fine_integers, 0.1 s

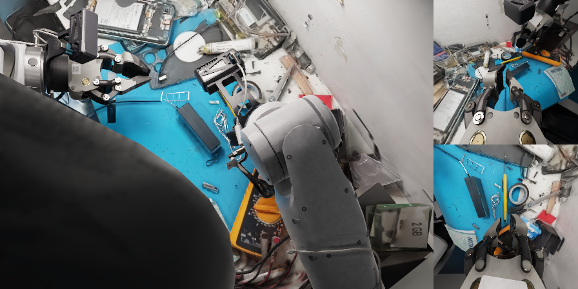R 365 -23 71, 18 28 -94, 86 -52 1, 17. L 340 151 117, 50 -84 -23, -84 -53 11, 0. Camera 182 -65 934, 14 8 -99, 48 -88 0
36457,-2333,7146,-25691,-14558,-4405,1725,33975,15138,11686,18347,-9112,13581,0

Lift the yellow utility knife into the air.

36525,-1695,6596,-25536,-14794,-4100,1671,33969,15273,11538,18394,-9122,13558,0
